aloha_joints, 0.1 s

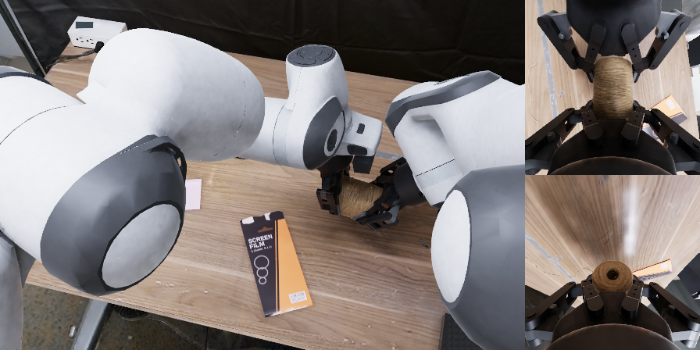R joints 9 18 -7 -130 59 139 9, 534 -153 99, 9 54 -84, -98 18 0, 62. L joints -26 30 -4 -110 -20 142 41, 544 -102 102, -5 -25 -97, -98 18 0, 63. Camera 19 -47 879, 57 10 -82, 18 -98 0
[-0.448, 0.518, -0.077, -1.914, -0.343, 2.484, 0.713, 0.74, 0.152, 0.311, -0.119, -2.271, 1.029, 2.423, 0.149, 0.73]

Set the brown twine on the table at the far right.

[-0.448, 0.518, -0.077, -1.914, -0.343, 2.484, 0.713, 0.35, 0.152, 0.311, -0.119, -2.271, 1.029, 2.423, 0.149, 0.26]
